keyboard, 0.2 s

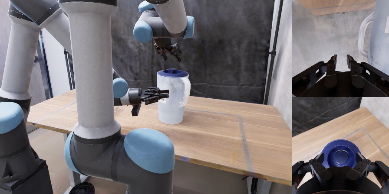R 131 157 975, 43 83 36, 64 0 -77, 85. L 83 279 814, 97 -15 -17, 15 -15 98, 28. Camera 486, 0 34 94, 100 0 0

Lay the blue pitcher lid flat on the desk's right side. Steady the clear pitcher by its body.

L> d3 f13 w4 k2 q2 j2
